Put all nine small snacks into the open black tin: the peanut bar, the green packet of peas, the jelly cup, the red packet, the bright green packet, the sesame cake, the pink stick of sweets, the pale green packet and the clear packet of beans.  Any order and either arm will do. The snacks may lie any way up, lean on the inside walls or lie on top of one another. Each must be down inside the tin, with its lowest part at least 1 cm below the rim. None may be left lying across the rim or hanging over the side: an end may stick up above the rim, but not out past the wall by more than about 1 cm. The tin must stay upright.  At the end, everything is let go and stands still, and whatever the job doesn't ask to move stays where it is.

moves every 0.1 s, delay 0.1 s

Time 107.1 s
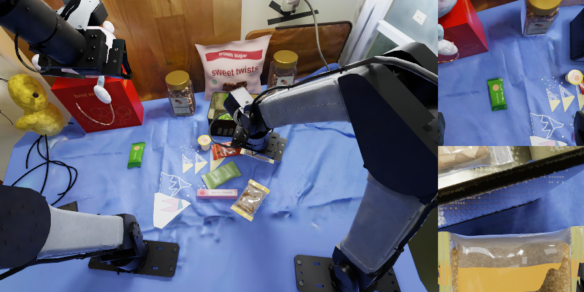C553 R521635348516591538592500462097 L438563344503586550600502491098

R499505498498497500460
R499505497497497500460
R499505497497497500460
R499505497497497500460
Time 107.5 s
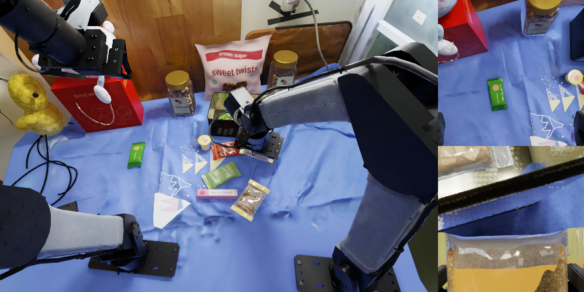C553 R522635349516591538592500462079 L438563344503586550600502491098

R499505497497497500460
R494481497499497502490
R489456497501496503490
R488439491500494503490
